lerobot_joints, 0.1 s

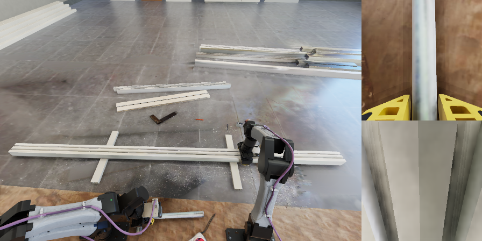R joints -7 123 89 -57 1 83, 393 -358 6, -2 -1 -100, -100 -1 2, 64. L joints -62 51 15 -24 13 19, 62 115 17, 3 -53 -85, -100 -9 2, 21. Camera -123 -26 845, 69 4 -73, 5 -100 0
{"right_j1.pos": -6.9, "right_j2.pos": 122.7, "right_j3.pos": 88.5, "right_j4.pos": -56.6, "right_j5.pos": 0.8, "right_j6.pos": 82.5, "right_grip.pos": 69, "left_j1.pos": -62.5, "left_j2.pos": 50.5, "left_j3.pos": 14.6, "left_j4.pos": -24.3, "left_j5.pos": 12.6, "left_j6.pos": 18.9, "left_grip.pos": 23}

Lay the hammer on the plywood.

{"right_j1.pos": -6.9, "right_j2.pos": 122.8, "right_j3.pos": 88.7, "right_j4.pos": -55.9, "right_j5.pos": 1.0, "right_j6.pos": 82.7, "right_grip.pos": 24, "left_j1.pos": -62.0, "left_j2.pos": 50.7, "left_j3.pos": 15.2, "left_j4.pos": -24.1, "left_j5.pos": 13.0, "left_j6.pos": 19.3, "left_grip.pos": 0}
